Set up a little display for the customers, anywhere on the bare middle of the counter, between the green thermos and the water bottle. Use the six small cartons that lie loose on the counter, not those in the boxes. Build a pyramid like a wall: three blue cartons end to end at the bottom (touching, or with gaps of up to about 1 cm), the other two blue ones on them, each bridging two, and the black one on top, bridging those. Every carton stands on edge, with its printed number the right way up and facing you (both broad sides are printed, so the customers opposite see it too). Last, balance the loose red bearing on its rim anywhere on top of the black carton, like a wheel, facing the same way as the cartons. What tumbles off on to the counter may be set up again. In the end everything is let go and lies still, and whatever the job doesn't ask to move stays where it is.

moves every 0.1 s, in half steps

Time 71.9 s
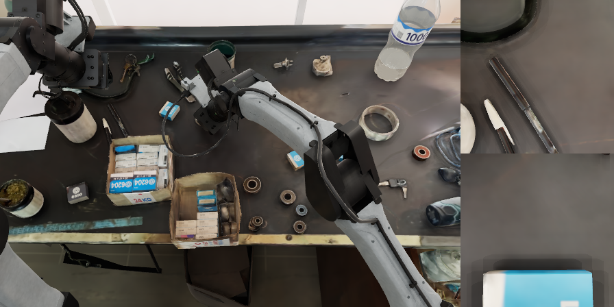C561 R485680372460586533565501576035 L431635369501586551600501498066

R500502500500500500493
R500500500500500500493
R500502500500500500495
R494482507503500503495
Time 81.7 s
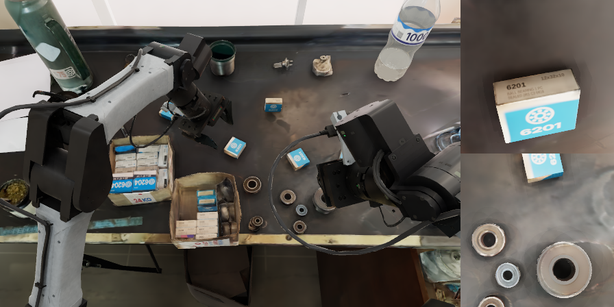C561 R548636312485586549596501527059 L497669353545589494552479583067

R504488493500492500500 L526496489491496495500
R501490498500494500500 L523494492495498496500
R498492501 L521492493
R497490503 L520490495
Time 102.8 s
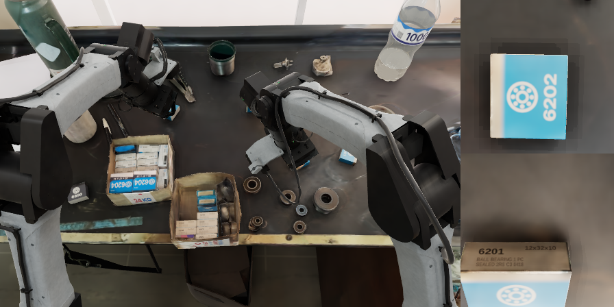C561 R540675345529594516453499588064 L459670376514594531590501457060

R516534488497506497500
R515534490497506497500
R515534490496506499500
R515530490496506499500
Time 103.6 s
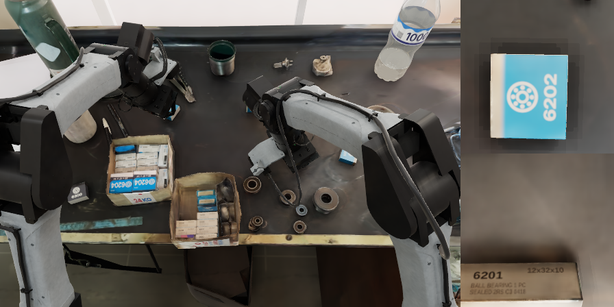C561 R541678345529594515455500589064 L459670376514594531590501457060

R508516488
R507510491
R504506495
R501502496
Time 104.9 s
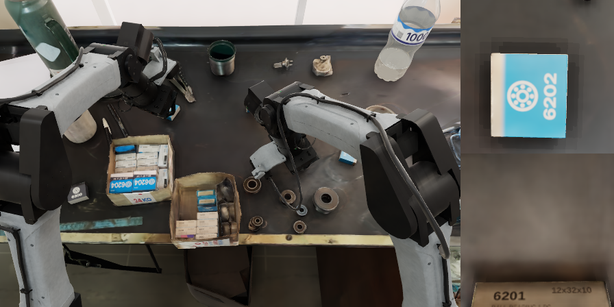C561 R542680343531594513457501590050 L459669375514594532590501457060

R499498502500500500493
R499498502500500500493
R498498501500500500493
R497498503500500500493
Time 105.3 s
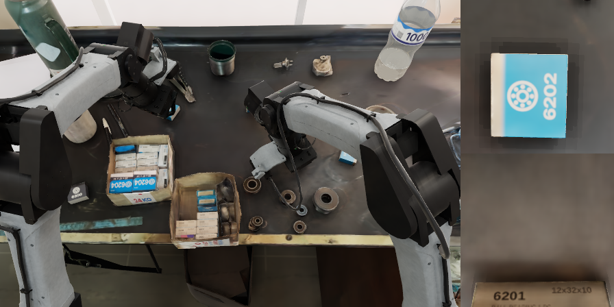C561 R542680343531594513457501590040 L459669375514594532590501457060

R499498504500500500493
R499498504500500500493
R497498503500500500493
R497498503500500500493
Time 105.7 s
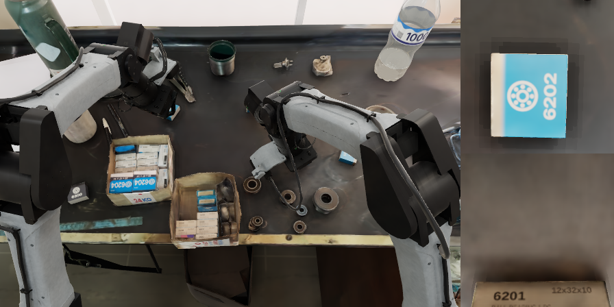C561 R542680343531594513457501590035 L459669375514594532590501457060

R499500504502500501495
R499502502500500500495
R500502500500500500506
R493490509505500504500
R489476518509500507500
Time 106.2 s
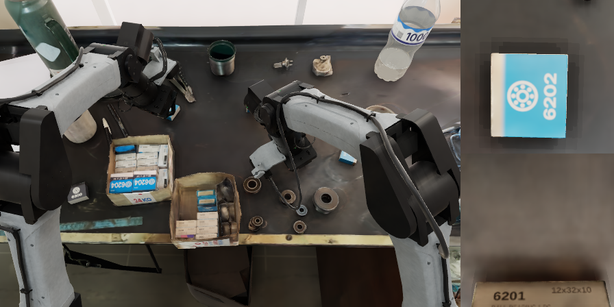C561 R542680344530594514457501590035 L459669375514594532590501457060

R478446535518500511500
R468416549526498518500
R492422514516500511500
R519434470504500501500
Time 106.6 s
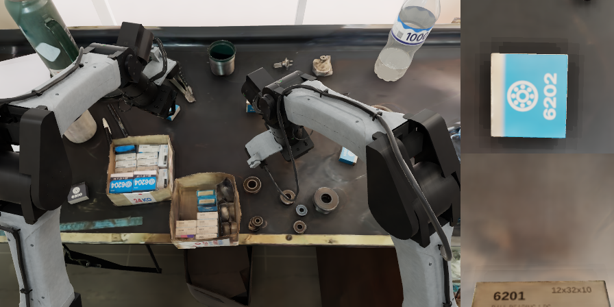C561 R539674348527594519457494590035 L459669375514594532590501457060

R535440443497502497500
R530456450
R525472470511512505500
R519480483524522511500
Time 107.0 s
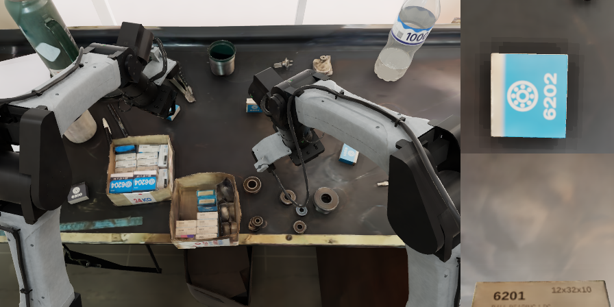C561 R543669342527594519460494591035 L459669375514594532590501457060

R515482490533528515500
R515478498538530519500
R516480502540532520500
R518484501538532519500
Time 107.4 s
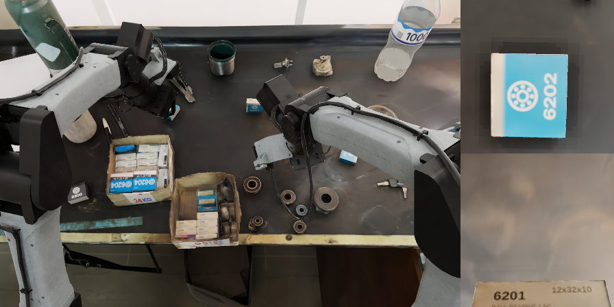C561 R543669343519592533475472593035 L459669375514594532590501457060

R518486503536534518500
R518486503536534520500
R517486505537534523500
R518484503537534525500
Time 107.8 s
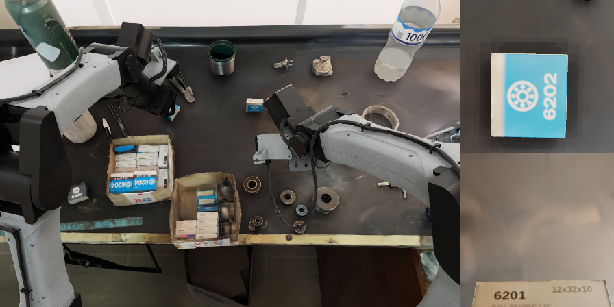C561 R543670346514587548494453588035 L459669375514594532590501457060

R518486503534534526500
R516486502534534526500
R516488502534532528500
R518488503533532530500
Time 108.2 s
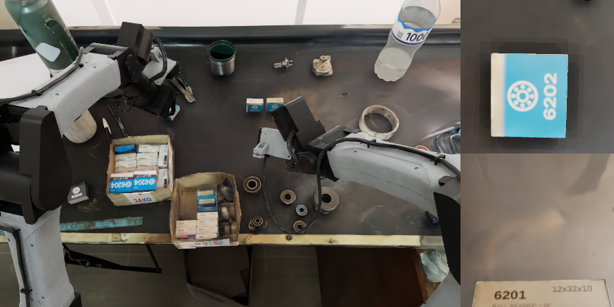C561 R542671349509579561515438577035 L459669375514594532590501457060

R516488502531532529500
R518488503531532531500
R518488503530532533500
R518488503530532535500
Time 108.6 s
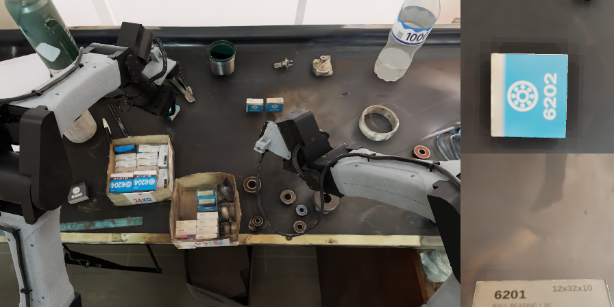C561 R542671352504569572536432563035 L459669375514594532590501457060

R515486506530532535500
R515488506529530537500
R517494507527530537500
R517504505521530537500
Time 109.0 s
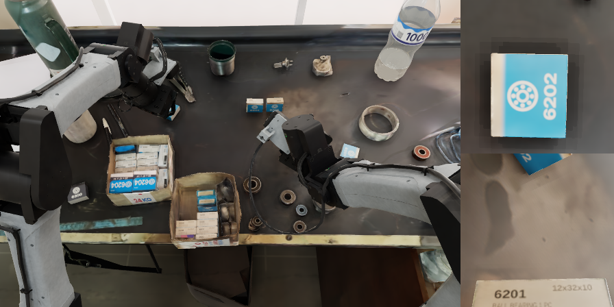C561 R541668355501557582556432547035 L459669375514594532590501457060

R517514505519528536500
R516516502516528538500
R516516502514528539500
R517512505513528541500
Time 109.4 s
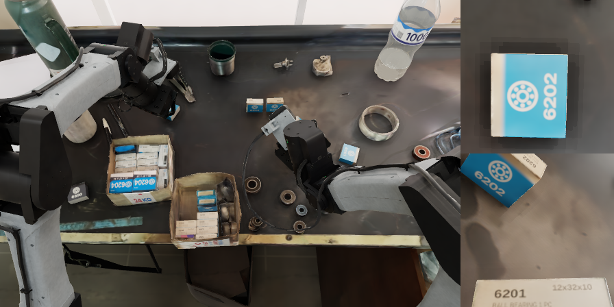C561 R539668359499546589576443530035 L459669375514594532590501457060

R517510507515526544500
R519510507512526545500
R519518507508526546500
R519520507506526547500
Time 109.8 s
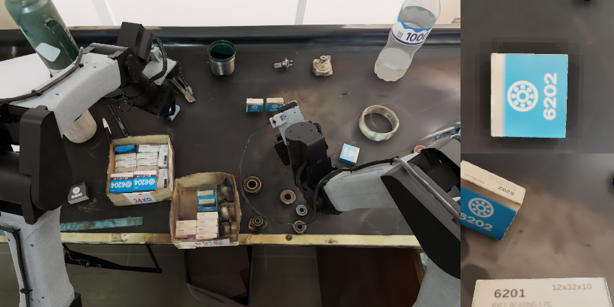C561 R539669362498539592590461518035 L459669375514594532590501457060

R518520511505526549500
R514516516506526552500
R511504522508524552500
R505492528512522553500
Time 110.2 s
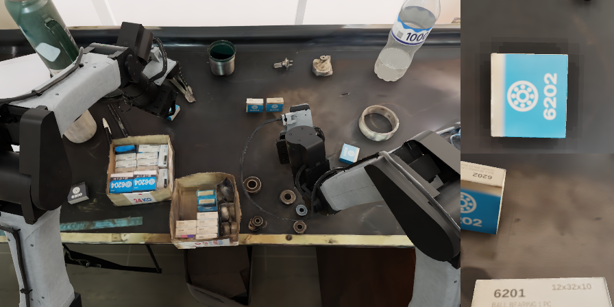C561 R540673364500538593598483507035 L459669375514594532590501457060

R502482523512518541500
R500486521509512527500
R501490519508506517500
R502490521507504512500
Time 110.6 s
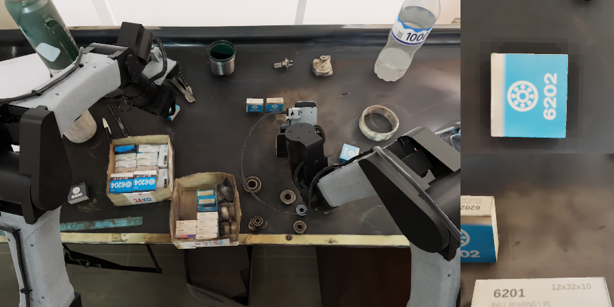C561 R540673367500535594600496501035 L459669375514594532590501457060

R502492521506502510500
R498490522506502510500
R497490518506502508500
R499488512506502508500
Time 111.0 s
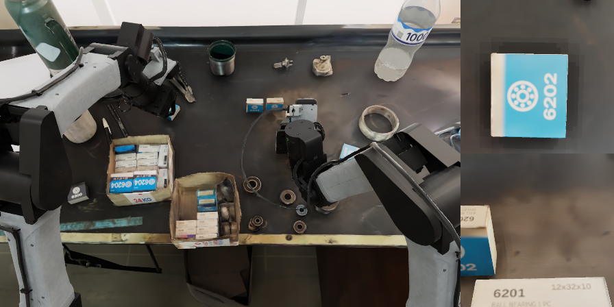C561 R540674370500535594600498500035 L459669376514594532590501457060

R500486508505502505500
R500486506505500504500
R500486506505500504500
R503488505
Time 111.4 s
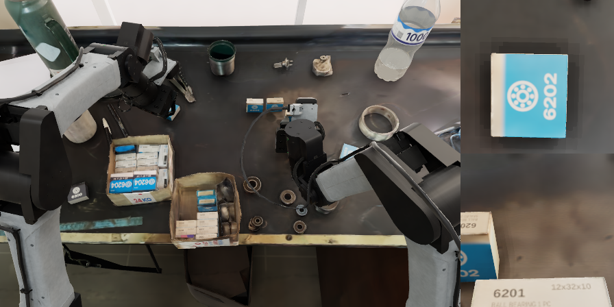C561 R540673370500534594600500500035 L459669376514594532590501457060

R503490503
R501492502
R499494502
R500494500
R500496500
R500496500
R500496500
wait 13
R505500520
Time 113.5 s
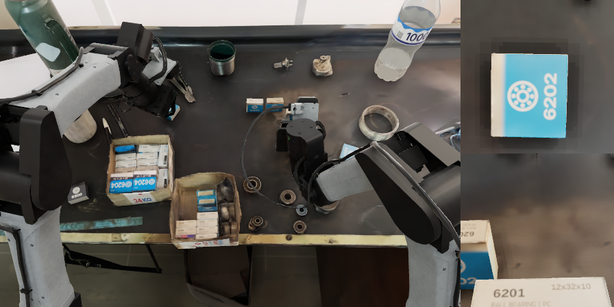C561 R540673371500533594600500500035 L459669376514594532590501457060

R507504535
R506506539
R503524534
R501542525491498493500
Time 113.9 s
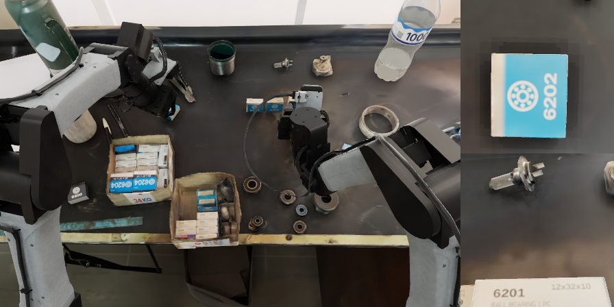C561 R541668377500529596600504499035 L459669376514594532590501457060

R502544523491498493500
R501538519493498494500
R498538516493498494500
R496540513493498494500
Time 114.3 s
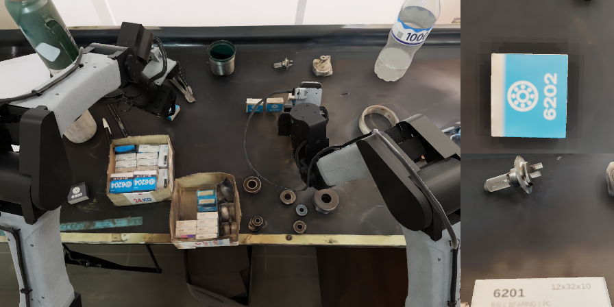C561 R542670380500529596600503499035 L459669376514594532590501457060

R496542513493498494500
R495544509491498493500
R495544509491498493500
R496540505493498494500
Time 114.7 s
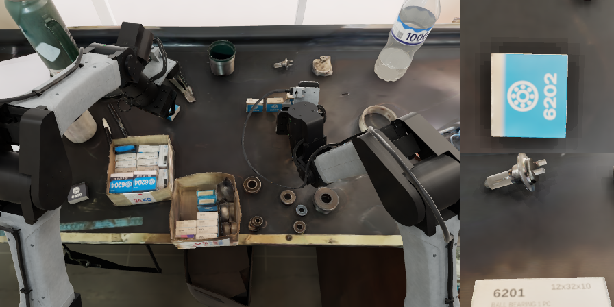C561 R541672382500530596600503499035 L459669376514594532590501457060

R498536501493498494500
R498534499493498494500
R498532499493498494500
R498532499493498494500
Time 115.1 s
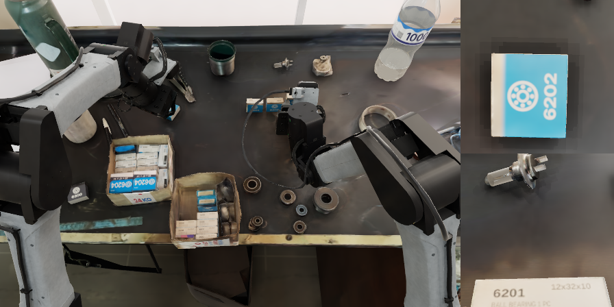C561 R541673382500530595600503499035 L459669376514594532590501457060

R498532499493498494500
R500528500495500496500
R498516499
R500506500
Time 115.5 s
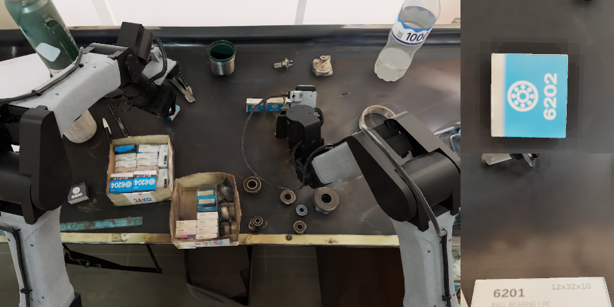C561 R541676382500532595600501499035 L459669376514594532590501457060

hold
hold
R500504500 L504522514500502500500
R500506500 L509546527500506500500
R501506498 L512560530498506499500
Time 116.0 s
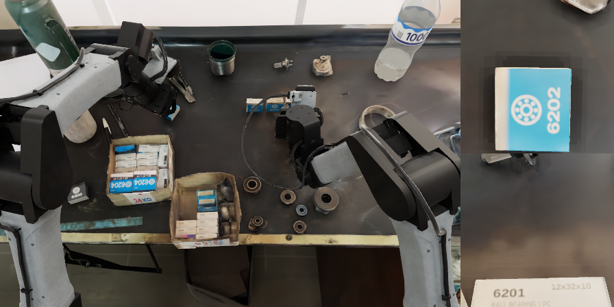C561 R541677382500533595600501499035 L459669377515593534590501457060

L511572528496506501500
R500500500500500500514 L511558522496506501500
R502500501500500500510 L511538522
L511522520
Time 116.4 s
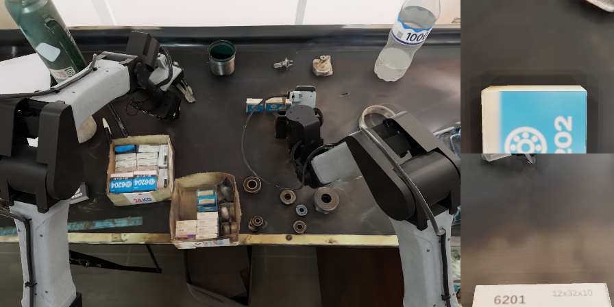C561 R541677382500533594600501499047 L460678379514594531589501455060

L510516515
R499482502504500501500 L509516513
R497464503507500504500 L509516511
R496442505509500505500 L509516511
R498426506511500505500 L509516511
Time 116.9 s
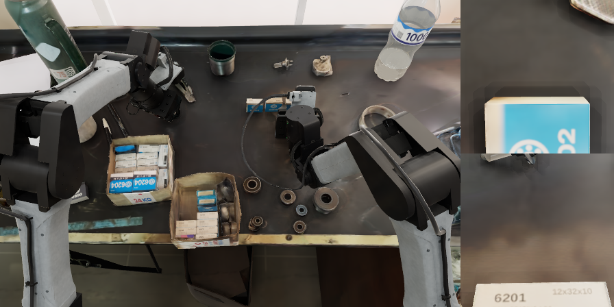C561 R541676382500533595600501499045 L460679380514594532589502455060

R498412508513500506500 L506514508
R498420508513500506500 L505508504
R498430506511500505500 L505502504
R499438504509500505500 L504498501
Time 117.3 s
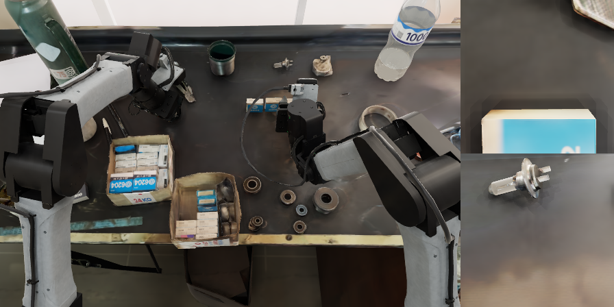C561 R541671383500530595600502500045 L460680381514594531589501454060

R497436503509500505500
R497432503509500505500
R499436504509500505500
R499436504509500505500
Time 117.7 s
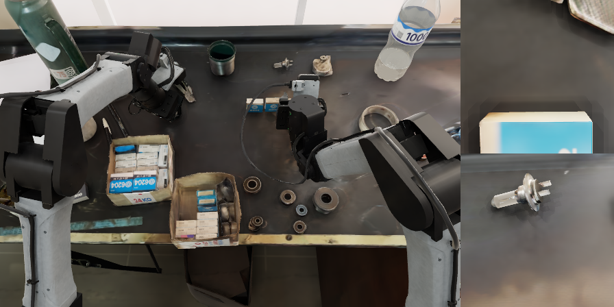C561 R540667383500529596600502500045 L460680381515594531589501454060

R499438504509500505500
R499440504509500505500
R499444504509500505500
R499452504509500505500
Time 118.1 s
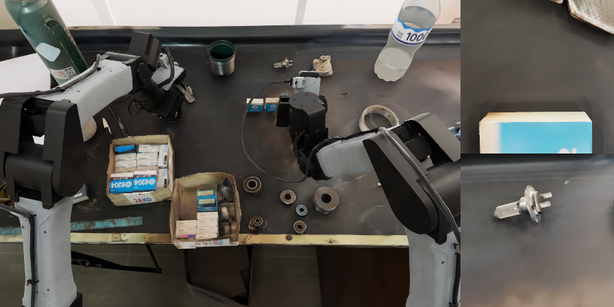C561 R540665383500528596600503500045 L461680381515594531589501454060

R499454502507500504500
R499456502507500504500
R499462502507500504500
R499476502
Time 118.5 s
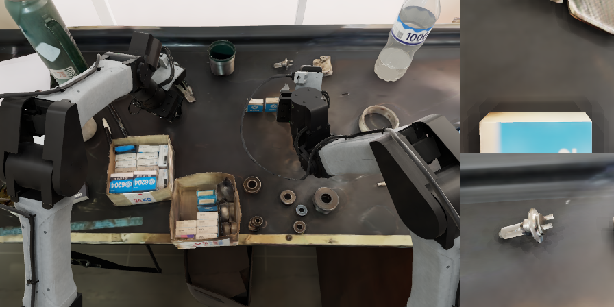C561 R540660384499526597600504500045 L461680381515594531589501454060

R500494500
hold
hold
L500502500500500500495
L500502500500500500495
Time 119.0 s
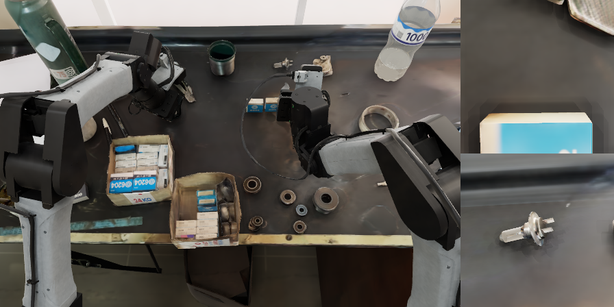C561 R540659384499525597600504500045 L461680381515594531589501454057

L501502498500500500493
L501502498498500499493
L499502498498500499493
L499502498498500499493
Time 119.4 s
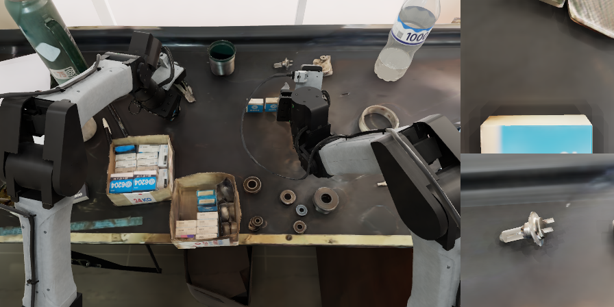C561 R540659384499525597600504500045 L461680381515594532589501454048

L501502498498500499493
L501502498498500499493
L501502498500500500493
L501502498500500500493
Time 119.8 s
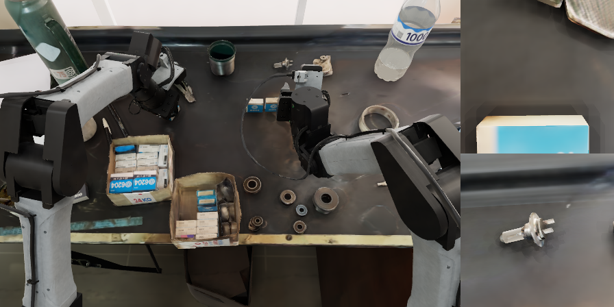C561 R540659384499525597600504500045 L461680381516594531589501454036

L499502498499500502493
L499502498499500502493
L498502499500500500495
L496502499500498500495
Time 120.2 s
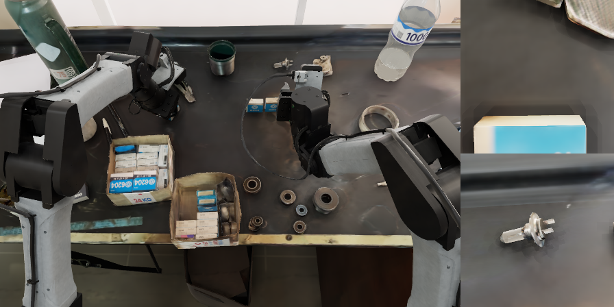C561 R540659384499525597600504500045 L461680381516594531589501454035

L499502498499500502506
R502472501506500502500 L501490504502500501500
R503442503511502505500 L501476513506500500500
R505432504513502506500 L501470517509498498500
